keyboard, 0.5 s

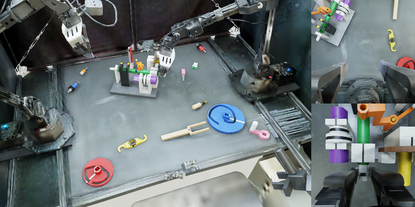R 24 767 877, -26 96 3, 15 1 99, 16. L -221 511 696, 37 92 10, 29 -1 -96, 50. Camera 864, 0 74 67, 100 0 0

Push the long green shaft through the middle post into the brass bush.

R> a2 r1 w1 x16 L> x1
